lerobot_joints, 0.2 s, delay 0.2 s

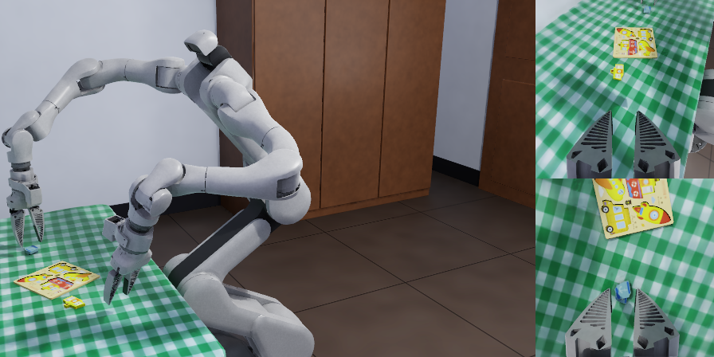R joints 46 -45 -123 -89 18 -21 59, 539 -243 49, 1 1 -100, 96 29 1, 54. L joints 78 68 -17 -129 -16 53 -59, 376 281 66, 21 -37 -91, -87 -49 0, 53. Base. Camera 659 1749 839, -42 -86 -30, -90 44 0
{"right_j1.pos": 46.4, "right_j2.pos": -44.9, "right_j3.pos": -123.2, "right_j4.pos": -89.1, "right_j5.pos": 18.1, "right_j6.pos": -21.2, "right_j7.pos": 58.5, "right_grip.pos": 45, "left_j1.pos": 77.7, "left_j2.pos": 67.6, "left_j3.pos": -17.1, "left_j4.pos": -128.7, "left_j5.pos": -16.1, "left_j6.pos": 52.6, "left_j7.pos": -58.7, "left_grip.pos": 44, "forward.pos": 0.0, "left.pos": 0.0, "turn_left.pos": 0.0}

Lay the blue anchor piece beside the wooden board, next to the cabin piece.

{"right_j1.pos": 46.4, "right_j2.pos": -44.9, "right_j3.pos": -123.5, "right_j4.pos": -88.9, "right_j5.pos": 17.6, "right_j6.pos": -19.7, "right_j7.pos": 58.5, "right_grip.pos": 47, "left_j1.pos": 77.9, "left_j2.pos": 67.7, "left_j3.pos": -17.3, "left_j4.pos": -128.9, "left_j5.pos": -16.4, "left_j6.pos": 52.7, "left_j7.pos": -58.7, "left_grip.pos": 45, "forward.pos": -0.2, "left.pos": -0.2, "turn_left.pos": 0.0}
